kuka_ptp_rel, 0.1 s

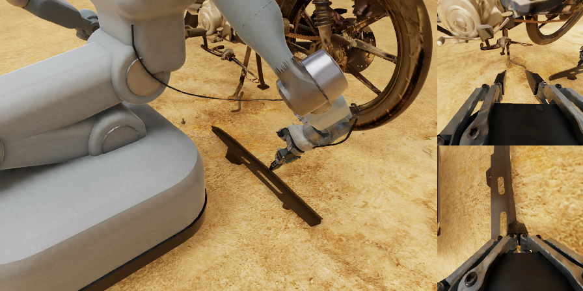R joints -39 51 -27 61 3 -10 -65, 301 -205 20, -27 46 -85, 93 -11 -35, 2. L joints 124 -57 -61 -103 -34 -13 38, 268 391 275, 82 -38 -43, -42 -91 0, 41. Camera -392 -784 767, 51 63 -59, 78 -63 0

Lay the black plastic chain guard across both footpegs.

R: PTP_REL {A1 0.04, A2 0.05, A3 0.00, A4 -0.07, A5 -0.02, A6 0.00, A7 0.01}
R: GRIP(0.0)
L: GRIP(40.3)
